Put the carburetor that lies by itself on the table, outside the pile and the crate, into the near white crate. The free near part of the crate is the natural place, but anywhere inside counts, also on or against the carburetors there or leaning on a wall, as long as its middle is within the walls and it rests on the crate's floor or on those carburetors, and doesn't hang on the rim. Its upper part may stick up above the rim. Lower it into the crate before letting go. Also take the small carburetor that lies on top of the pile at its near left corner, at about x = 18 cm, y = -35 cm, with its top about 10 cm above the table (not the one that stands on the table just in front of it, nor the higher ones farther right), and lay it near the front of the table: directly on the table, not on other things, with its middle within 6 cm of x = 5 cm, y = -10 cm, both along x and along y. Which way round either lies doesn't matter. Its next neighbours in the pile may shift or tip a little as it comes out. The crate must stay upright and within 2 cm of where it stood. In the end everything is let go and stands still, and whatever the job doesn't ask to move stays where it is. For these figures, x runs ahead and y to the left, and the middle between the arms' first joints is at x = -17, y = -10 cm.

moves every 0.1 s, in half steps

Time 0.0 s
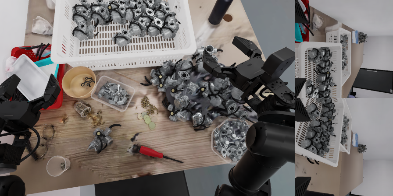C573 R554614333459526587591501542108e567643210 L414619309500527596600498500108e423648181

R469508483499488490483
R441516466496476480484
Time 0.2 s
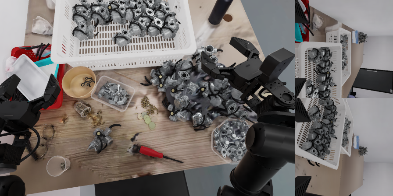C573 R550615331456528585588497547102e569642209 L414619309500527596600498500108e423648181

R408524449495460471486
R393528440493452467493
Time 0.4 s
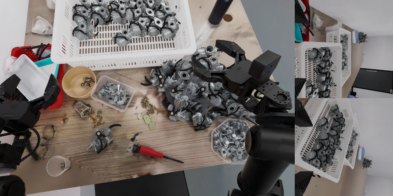C573 R543616327449533580582492556092e574640207 L414619309500527596600498500108e423648181

R388532433493450467500
R388532431493448467500
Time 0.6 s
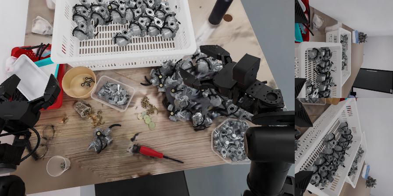C573 R529620319439543566566483573091e585635209 L414619309500527596600498500108e423648181

R390532429493446469500e584444544
R392530430495444469500e576440563
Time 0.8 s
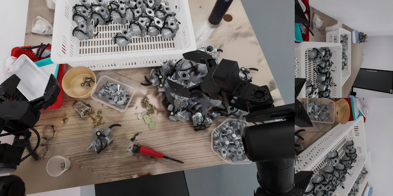C573 R518623312432552552549479585091e592630213 L414619309500527596600498500108e423648181

R396532430497444470500
R394536428497444472500
